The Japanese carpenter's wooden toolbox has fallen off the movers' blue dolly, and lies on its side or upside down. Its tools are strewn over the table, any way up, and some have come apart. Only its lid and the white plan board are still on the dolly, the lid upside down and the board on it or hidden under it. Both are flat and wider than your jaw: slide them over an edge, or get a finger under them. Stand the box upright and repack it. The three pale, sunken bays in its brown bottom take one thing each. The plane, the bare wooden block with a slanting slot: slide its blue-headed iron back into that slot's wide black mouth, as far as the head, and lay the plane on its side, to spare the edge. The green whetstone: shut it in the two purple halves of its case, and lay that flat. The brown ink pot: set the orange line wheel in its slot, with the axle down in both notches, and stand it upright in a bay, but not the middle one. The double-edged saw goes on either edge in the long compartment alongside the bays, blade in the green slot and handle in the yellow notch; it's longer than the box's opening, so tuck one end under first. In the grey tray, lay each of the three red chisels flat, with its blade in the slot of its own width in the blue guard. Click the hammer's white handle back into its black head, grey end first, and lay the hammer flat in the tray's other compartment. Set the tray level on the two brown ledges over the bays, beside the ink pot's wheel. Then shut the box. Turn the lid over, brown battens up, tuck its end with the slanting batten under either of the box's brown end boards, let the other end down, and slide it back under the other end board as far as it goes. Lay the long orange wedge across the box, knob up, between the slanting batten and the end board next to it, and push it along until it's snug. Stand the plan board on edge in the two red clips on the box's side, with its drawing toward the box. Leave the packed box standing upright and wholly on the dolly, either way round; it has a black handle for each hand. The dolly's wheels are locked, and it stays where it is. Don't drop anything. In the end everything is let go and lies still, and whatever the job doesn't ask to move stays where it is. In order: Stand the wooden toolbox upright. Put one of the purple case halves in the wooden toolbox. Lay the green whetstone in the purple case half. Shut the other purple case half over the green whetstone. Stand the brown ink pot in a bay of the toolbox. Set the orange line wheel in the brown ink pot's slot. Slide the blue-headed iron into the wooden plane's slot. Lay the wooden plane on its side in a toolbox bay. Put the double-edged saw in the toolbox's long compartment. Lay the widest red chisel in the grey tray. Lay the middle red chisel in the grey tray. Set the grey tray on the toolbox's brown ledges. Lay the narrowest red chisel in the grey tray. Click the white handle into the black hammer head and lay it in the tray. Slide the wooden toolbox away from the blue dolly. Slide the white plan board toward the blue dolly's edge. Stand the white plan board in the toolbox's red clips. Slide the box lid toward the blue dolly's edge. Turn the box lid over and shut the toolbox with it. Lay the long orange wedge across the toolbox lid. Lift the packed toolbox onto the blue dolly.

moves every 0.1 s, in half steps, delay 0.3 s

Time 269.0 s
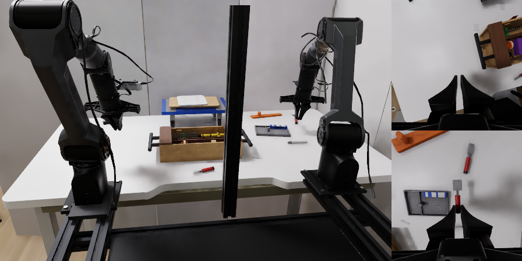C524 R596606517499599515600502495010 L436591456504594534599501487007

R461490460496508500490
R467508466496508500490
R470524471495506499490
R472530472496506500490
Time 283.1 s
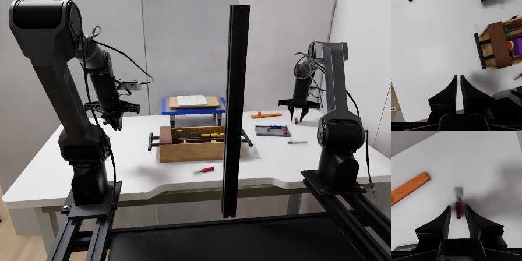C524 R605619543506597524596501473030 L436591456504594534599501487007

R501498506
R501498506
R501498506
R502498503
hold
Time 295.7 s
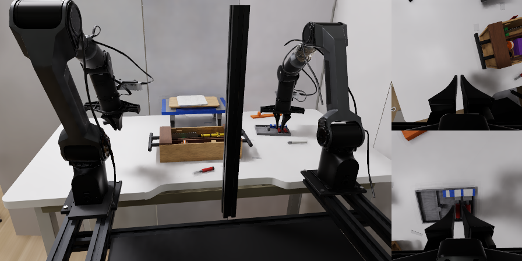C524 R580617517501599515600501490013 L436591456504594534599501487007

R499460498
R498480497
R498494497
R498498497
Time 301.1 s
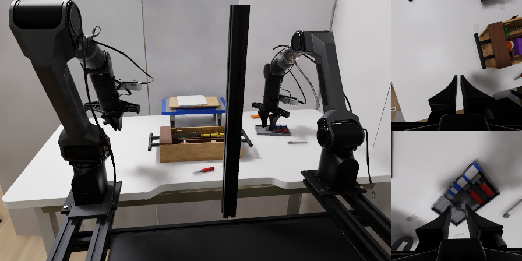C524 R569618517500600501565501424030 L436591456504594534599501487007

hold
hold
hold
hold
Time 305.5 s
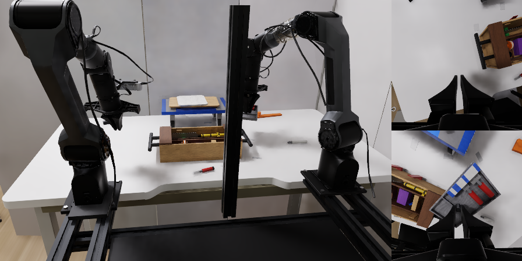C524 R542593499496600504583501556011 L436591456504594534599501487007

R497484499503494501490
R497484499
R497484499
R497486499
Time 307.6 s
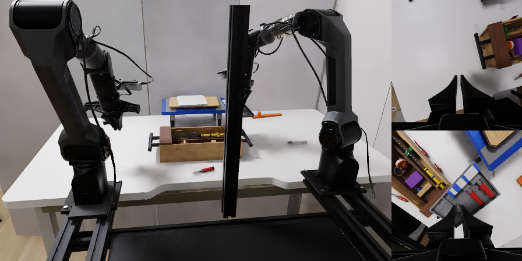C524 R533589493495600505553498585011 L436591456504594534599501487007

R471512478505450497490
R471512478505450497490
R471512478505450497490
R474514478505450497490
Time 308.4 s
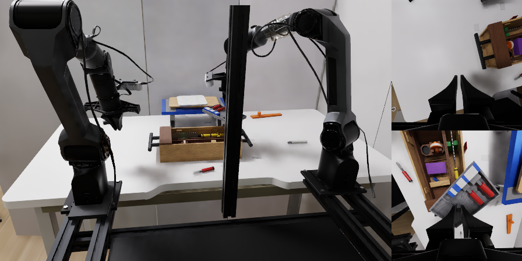C524 R523590484493600506498494600011 L436591456504594534599501487007

R473518477504450495490
R473520477504450495490
R473522477504450495490
R471520478504450495490
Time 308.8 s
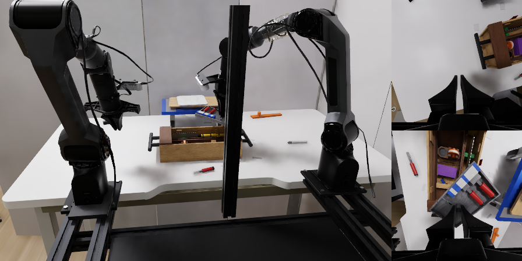C524 R517590481492599507470491595011 L436591456504594534599501487007

R470520476504450495490
R469520479504450495490
R468518481505452497490
R479514491503468498490
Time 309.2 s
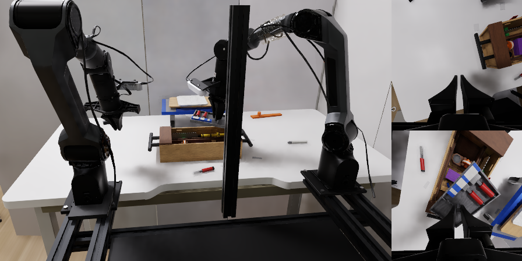C524 R512592476491599506444490582011 L436591456504594534599501487007

R487520498501484497490
R492526502498494497490
R494528501497496495490
R494528501497496495490
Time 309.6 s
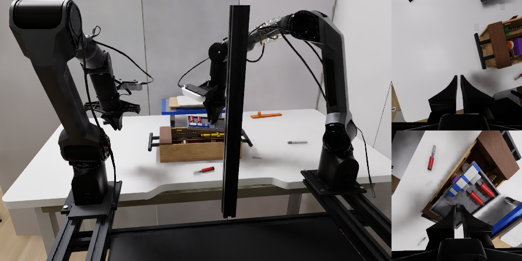C524 R509593472492599505426490567011 L436591456504594534599501487007

R494526501497496495490
R496526500496496493490
R497526499494496494490
R499522498497498495490
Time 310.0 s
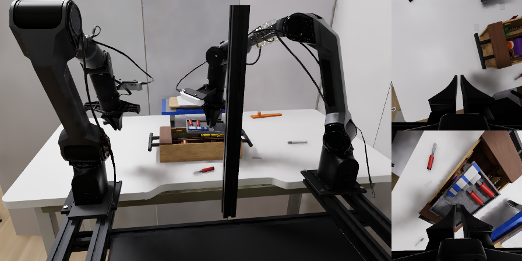C524 R508596473494600504424493565011 L436591456504594534599501487007

R501516497
R502512499
R502510499
R503510498
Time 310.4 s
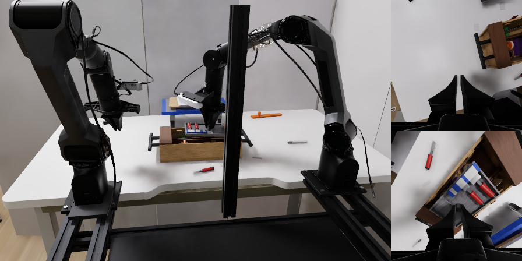C524 R507599473495600503423494563011 L436591456504594534599501487007

R503510498
R502508499
R502506499
R502504499
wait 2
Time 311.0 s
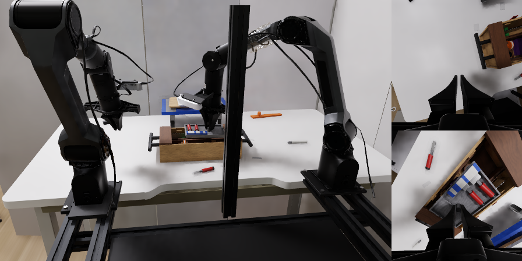C524 R507600473496600502423495563011 L436591456504594534599501487007

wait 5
R501508502499500498490
R501516502500500496490
R502522503499500494490
R501522506499500494490
R500520504
R499518505498500497490
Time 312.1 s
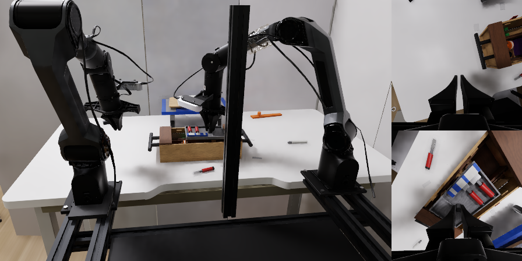C524 R507602473498600502423497563011 L436591456504594534599501487007

R504514502
R507514500
R506510494
R506512490
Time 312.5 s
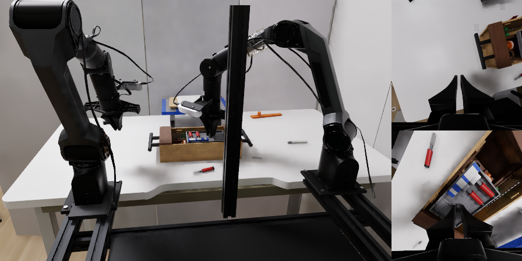C524 R508606472501600500423501563011 L436591456504594534599501487007

R501508490
R500508496
R501510497
R499512498
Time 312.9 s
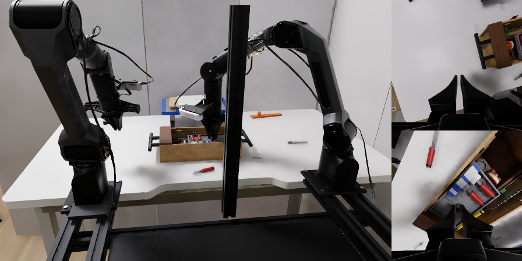C524 R509608471503600499423502563011 L436591456504594534599501487007

R501508497
R501506497
R501506497
R501504497
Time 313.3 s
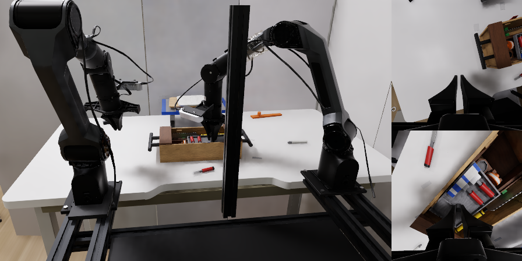C524 R509609471502600500423501563011 L436591456504594534599501487007

R502504499
R502504499
R501504497
R502504499
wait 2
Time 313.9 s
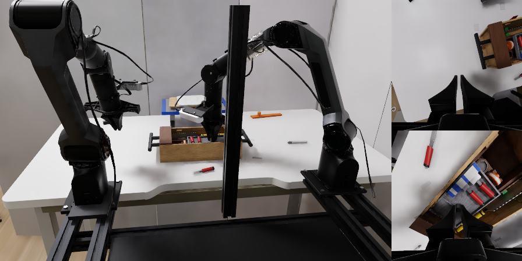C524 R509609471502600501422501563011 L436591456504594534599501487007

R502502499500500500514
R502502499500500500506
hold
hold
hold
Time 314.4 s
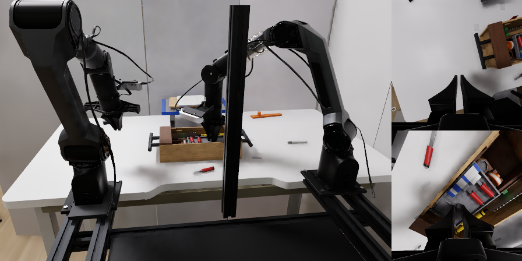C524 R509610471502600501422501563016 L436591456504594534599501487007

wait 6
R500494500
R499490498
R499484498
R499480498
R497470499
R496460498
R496446498
R495434499
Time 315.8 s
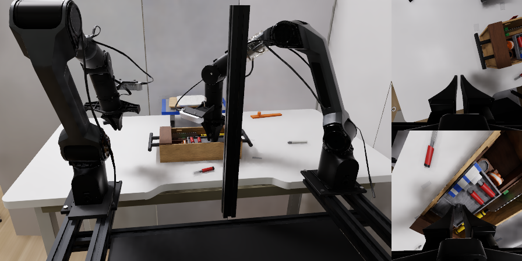C524 R510609471502600501422501563017 L436591456504594534599501487007

R495448499
R495466499
R495480499
R495484499
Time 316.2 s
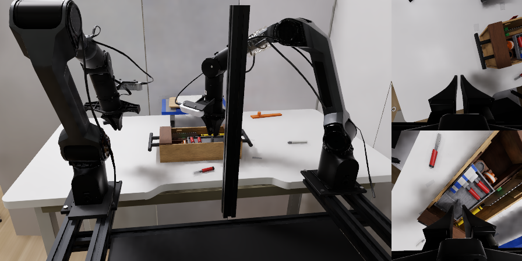C524 R510603471502600501423501563017 L436591456504594534599501487007

R495484499
R495486499
R497490499
R497496499
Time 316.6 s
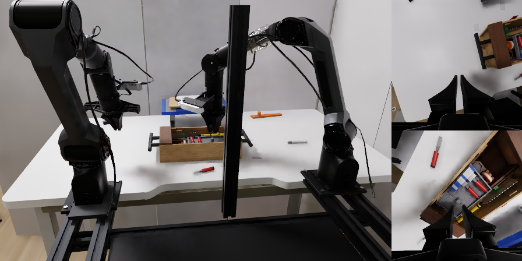C524 R510601471502600501423501563017 L436591456504594534599501487007

hold
hold
hold
R508500502499508503500 L508500498498504501525
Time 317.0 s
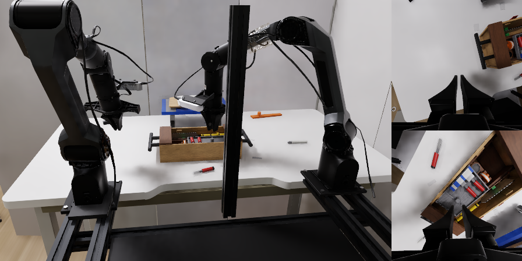C524 R509600471501600501422500563017 L436591456504594534599501487007

R516500504499516503500 L519502496498508504525
R528500505499526505500 L531502494495512503512
R539502503500534507500 L539504491495514503500
R546504503501542509500 L546506487493518504500
R548502502502548511500 L552506486491520505500
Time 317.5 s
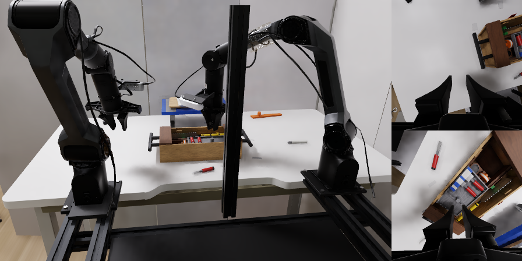C524 R510599471500600501425500566017 L438591456504594534599502484030

R550502503502550511500 L554506485491520505500
R550502503500550512500 L554506485491520505500
R549502504500550512500 L554506485491520505500
R549502504502550511500 L554506485490520506500
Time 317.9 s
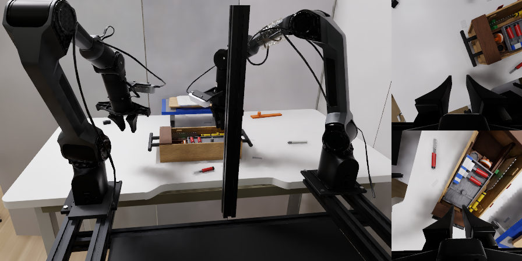C524 R517598471496600501442497581017 L446592455505595531596503473030

R550502503502550511500 L553506483490520506500
R550502503502550511500 L551506484490520506500
R550502503502550511500 L551506484491520505500
R550500503501550513500 L551508484491522505500
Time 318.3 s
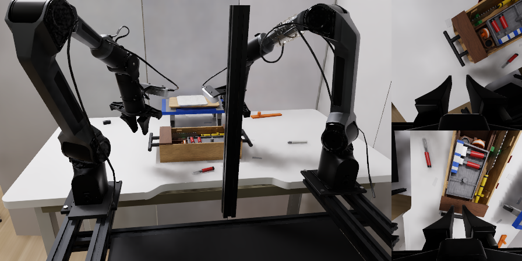C524 R525597471491600504467494594017 L455593453506596526592505460030

R550500503501550513500 L553510483492522507500
R550500503502550511500 L553512483491522508500
R550502503502550511500 L553514483491520508500
R550502503502552511500 L551514484492520507500
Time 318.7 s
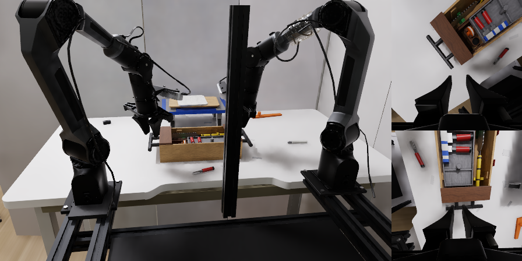C524 R533596471487599508494492599017 L464594451507597521586505449030

R551502505502550511500 L551516484492520507500
R551500505502550511500 L551518484491522505500
R550500503503550512500 L551522484491522505500
R552500502503550512500 L553522483492522507500
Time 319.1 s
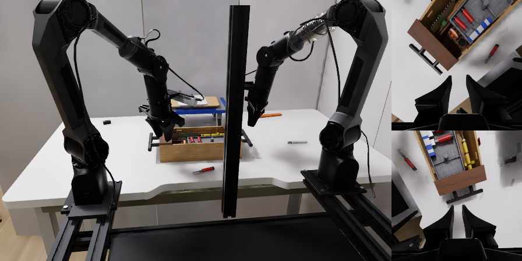C524 R542594471484598512522491597017 L474597449506598517578506438030

R552500502502550511500 L554524482490522506500
R550500503502550511500 L554524482491522505500
R550500503502550511500 L554524482491522505500
R552502502502550511500 L554524482491522505500
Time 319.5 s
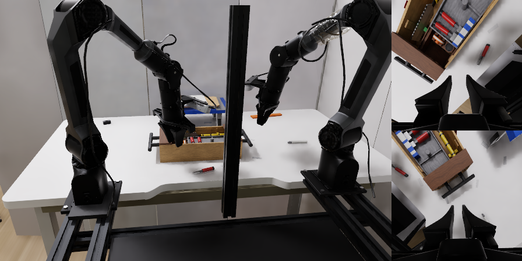C524 R550593472483597518549492587017 L482600448505599512570506428030

R552502502502550511500 L554522482490522506500
R549502501502546511500 L552520482491522505500
R536502502502534508500 L534514483493516504500
R529502502501528506500 L528512484493514504500
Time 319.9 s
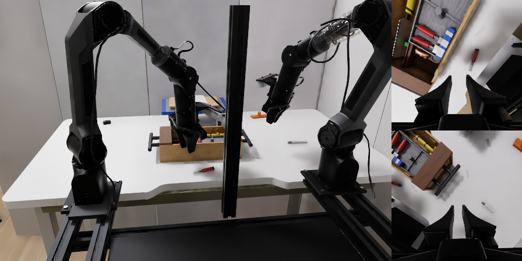C524 R558592472483596523571495570017 L492605446503600509560505420030

R527502503501526506500 L524512486493512504500
R526504501501524506500 L524510486493510504500
R523506500502522503500 L520508486493508504500
R516506500502514503500 L511504487495506503500
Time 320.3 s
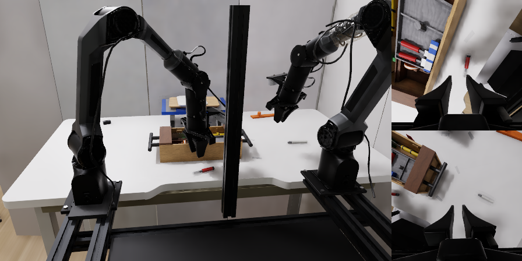C524 R564591472484595527584498555017 L499608445502600506552504415030

R515506503501514502500 L509504488495506503500
R517506502501512502500 L512504489495506503500
R517506502501514502500 L514506488495506503500
R519504501502516503500 L515506487495506503500
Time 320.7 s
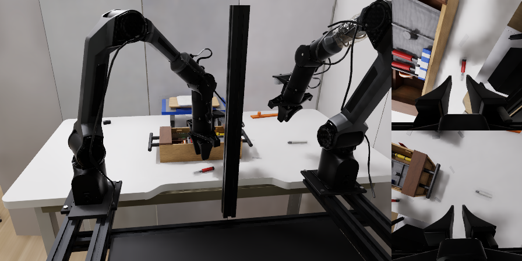C524 R567591472485594529589500546017 L502609444501600504548503412030

R514506501501512502500 L509504488495506503500
R510506501501508502500 L504502491
R507508500 L499500491
R504508500 L499498491
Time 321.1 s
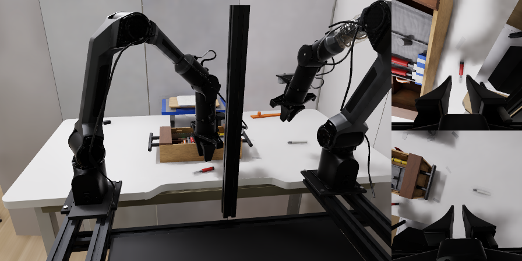C524 R569590472486594530592501540017 L504610444501600503545503411030

R504506500 L499498491
R504506500 L499498491
R503506501 L500498493
R503504501 L500500496
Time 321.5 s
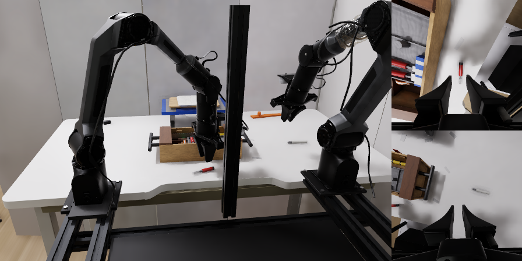C524 R570590472486594531593502538017 L504611444500600503544502410030

hold
hold
hold
hold
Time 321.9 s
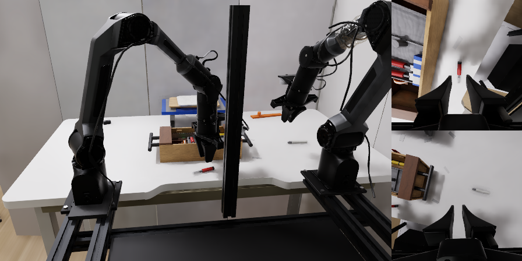C524 R570591472486594531593502537017 L505610443500600501544501410030

L499516498500502500500
L499530498502506499500
L498536497502508499500
L499528498501506497500
L501524502
L502522503
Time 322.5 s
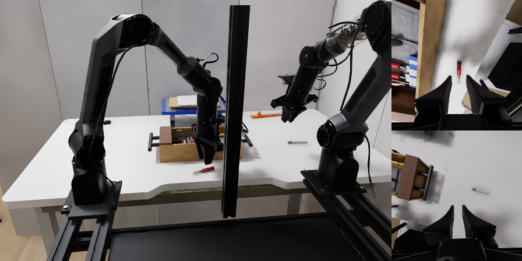C524 R570591472486594531593502537017 L504613442498600501542501409030

L500522504
L499522505
L499522505
L499522505
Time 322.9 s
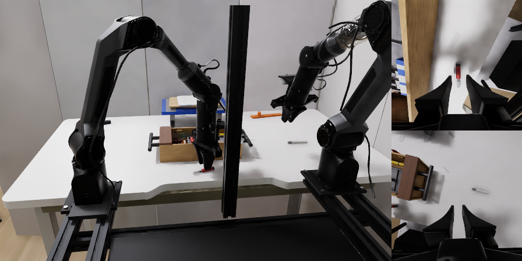C524 R570591472486594531593502537017 L504616441499600500540501408030

L499518505
L499512505
L499506505
L499504505
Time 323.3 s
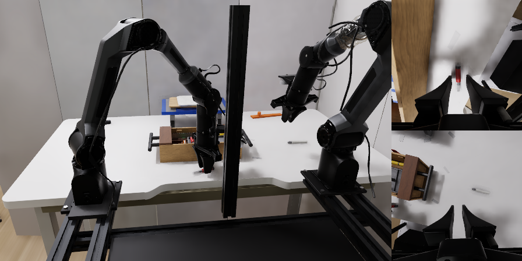C524 R570591472486594531593502537017 L504620441499600500539501408030

L498504504
L499504503
hold
hold
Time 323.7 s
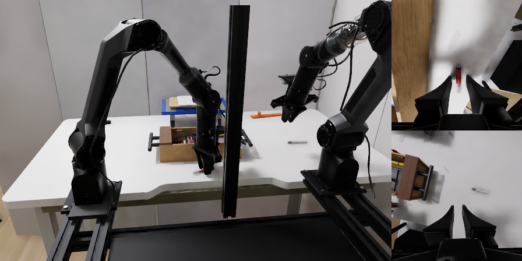C524 R570591472486594531593502537017 L504620442499600501540501408030

L498500501500498500469
L500500500501498502469
L500500500501500502485
L500500500500500500491
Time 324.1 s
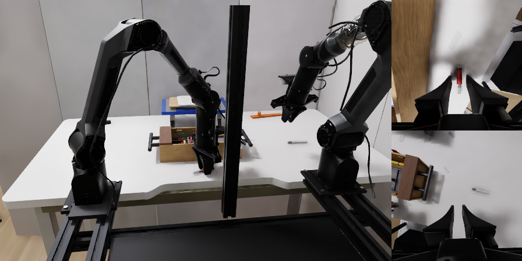C524 R570591472486594531593502537017 L504621442500600501540501408023

L498500501500500500491
L500500500501500502491
hold
hold
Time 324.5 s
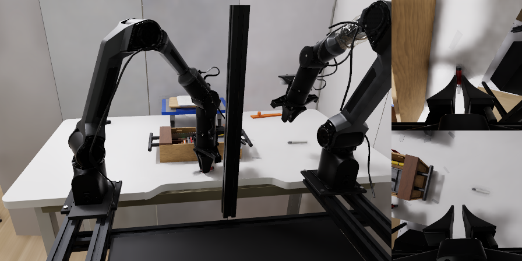C524 R570591472486594531593502537017 L504621442500600501540501409010

hold
hold
L502478499
L502456499
L501424506502496499491
